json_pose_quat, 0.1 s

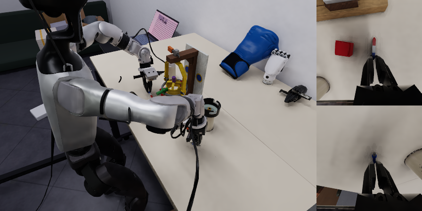R 323 -217 27, 10 -12 -99, 79 62 1, 6. L 313 146 23, -5 -34 -94, -100 8 3, 6. Camera -11 -546 585, 36 67 -65, 88 -48 -1
{"right": {"position": [0.323, -0.217, 0.027], "rotation": [0.072, 0.436, 0.897, -0.030], "gripper": 0.006}, "left": {"position": [0.313, 0.146, 0.023], "rotation": [0.138, 0.668, -0.723, 0.109], "gripper": 0.006}}

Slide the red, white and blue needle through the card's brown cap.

{"right": {"position": [0.318, -0.213, 0.025], "rotation": [0.062, 0.524, 0.849, -0.032], "gripper": 0.000}, "left": {"position": [0.316, 0.146, 0.040], "rotation": [0.132, 0.666, -0.726, 0.111], "gripper": 0.000}}
